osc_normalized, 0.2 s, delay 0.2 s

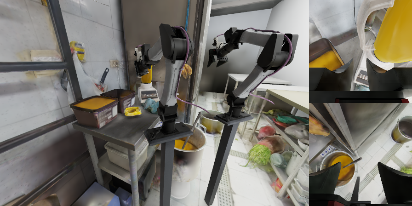R 275 -277 896, 83 -1 -55, -2 -100 0, 87. L 435 273 827, 93 18 -32, 21 -97 8, 29. Camera -411 456 929, 88 -32 -36, -34 -94 0

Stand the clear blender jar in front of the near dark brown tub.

[0.000, 0.000, 0.000, 0.000, 0.000, 0.000, -1.00, 0.093, -0.003, 0.000, -0.001, 0.003, 0.018, 0.34]
